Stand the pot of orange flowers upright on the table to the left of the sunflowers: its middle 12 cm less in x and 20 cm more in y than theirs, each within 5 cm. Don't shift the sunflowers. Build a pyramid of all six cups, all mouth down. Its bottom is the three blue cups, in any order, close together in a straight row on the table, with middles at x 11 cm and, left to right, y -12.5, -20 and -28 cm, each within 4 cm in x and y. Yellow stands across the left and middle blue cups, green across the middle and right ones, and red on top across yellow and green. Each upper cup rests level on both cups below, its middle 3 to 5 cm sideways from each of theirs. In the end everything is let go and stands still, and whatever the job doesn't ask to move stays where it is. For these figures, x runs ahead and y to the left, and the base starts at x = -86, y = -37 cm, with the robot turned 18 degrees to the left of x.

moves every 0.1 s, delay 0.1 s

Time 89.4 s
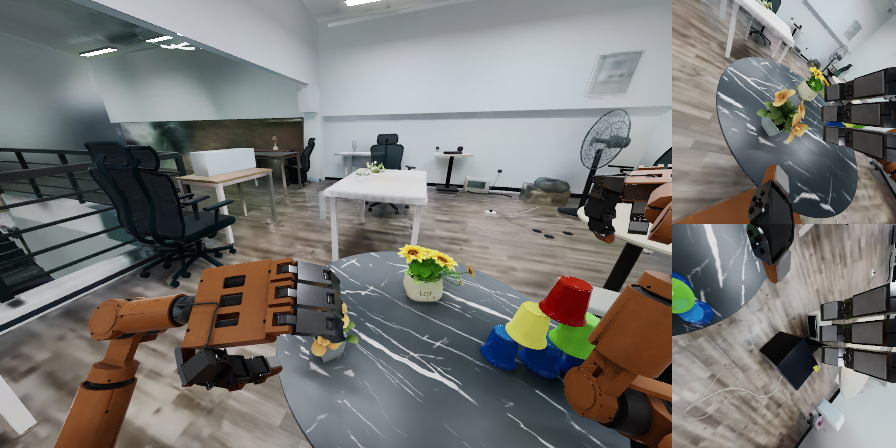C523 R665555368500600500403500525074e609601310 L484593326503590544569466564087e398629285 E500523

L535521496508501520500e514481524
L532522497510500521500e515479524
L527522499512498521500e514477523
L522520502515497520500e513476523
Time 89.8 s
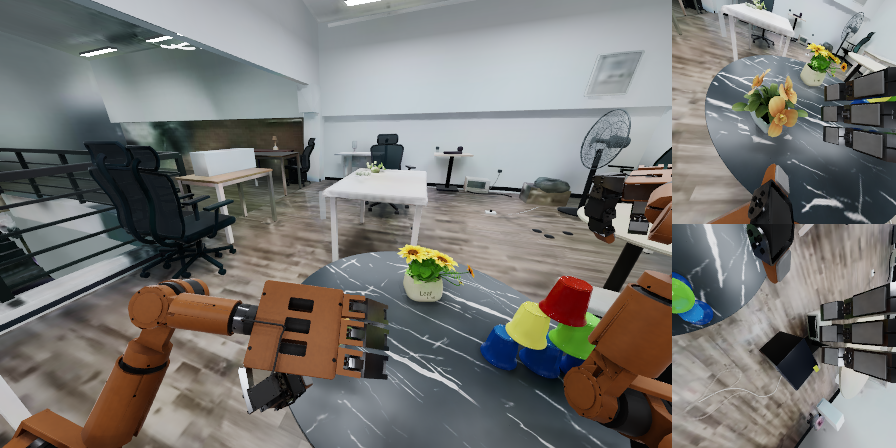C523 R665555368500600500403500525074e609601310 L498602324477580555577480560087e404621295 E500523

L517517505516497519500e512476521
L512513508516496517500e512475519
L508509509517496515500e510477517
L505505510516496512500e509479514
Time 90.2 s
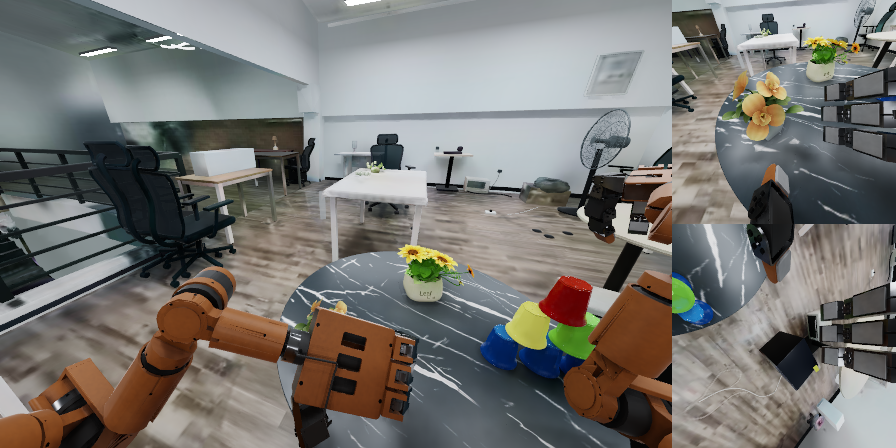C523 R665555368500600500403500525074e609601310 L503608326456556570578486561087e409611302 E500523

L503502511514497509500e507483511
L502500508510498507500e506487508
L501500505506498504500e504492505
L501500502503499501500e501496502
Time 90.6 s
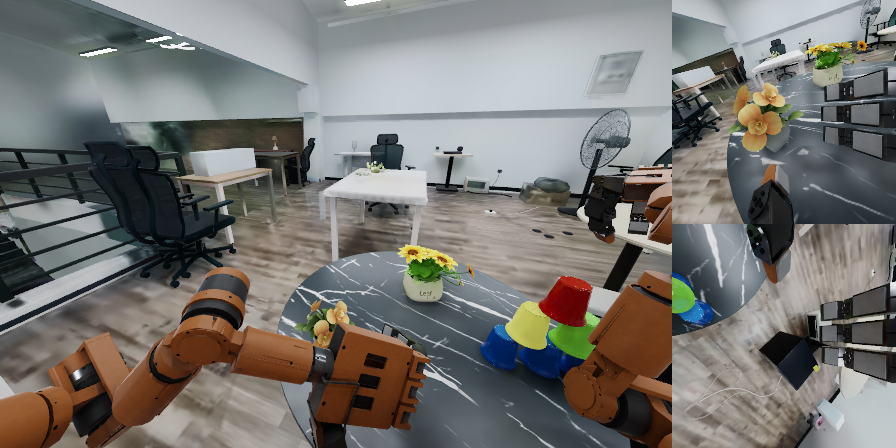C523 R665555368500600500403500525074e609601310 L504609330448540576578485561087e411606306 E500523

hold
hold
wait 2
L494503511e493500501
L481508534499500501500e475502502
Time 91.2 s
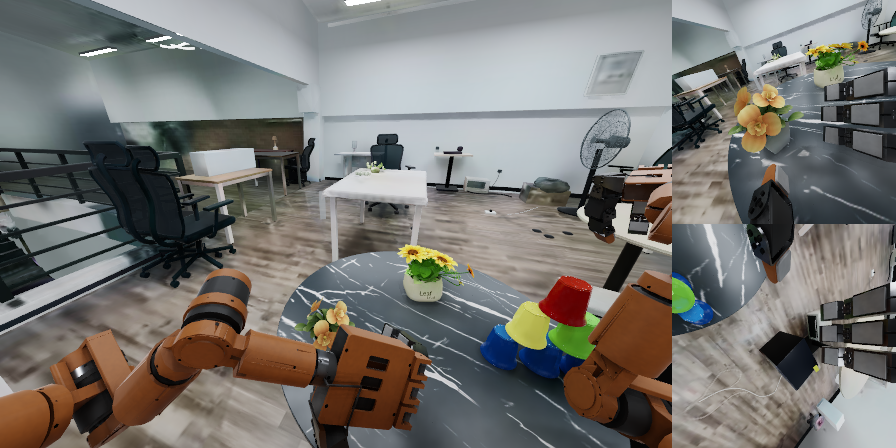C523 R665555368500600500403500525074e609601310 L504609331449539576578484560087e408605307 E500523

L471511549e464502501
L474509540e469502499
L487505517e484502499
L497501503
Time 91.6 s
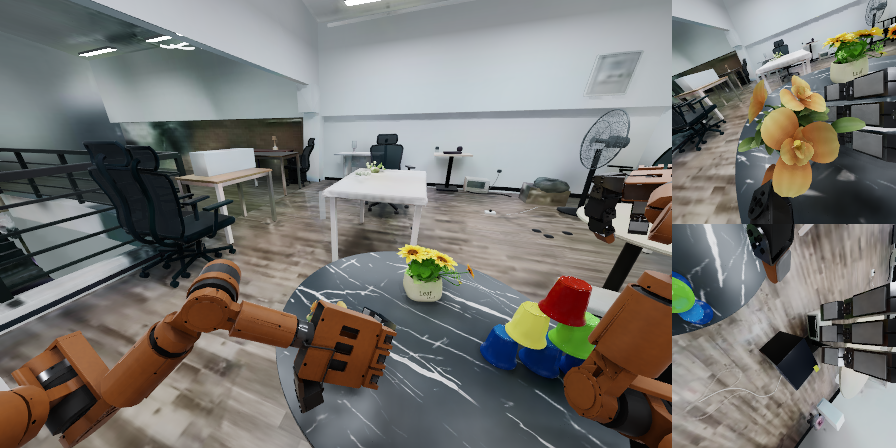C523 R665555368500600500403500525074e609601310 L494612347447539575577485562087e399605307 E500523

hold
hold
hold
L497501505
L495502510
